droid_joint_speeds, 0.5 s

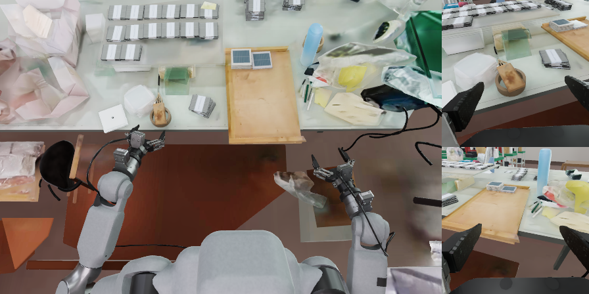R joints -100 61 72 133 39 -31 -25, 425 -331 166, 93 25 -29, 26 -96 2, 100. L joints 75 -40 -43 -124 -59 41 -5, 530 306 137, 87 -22 -45, -23 -97 2, 100. Camera 64 29 1182, 35 1 -94, 1 -100 -1

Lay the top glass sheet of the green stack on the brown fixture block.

[0.00, 0.00, 0.00, 0.00, 0.00, 0.00, 0.00, 0.00, -2.16, 0.19, 2.18, 0.84, -0.92, -0.01, -0.58, 0.00]
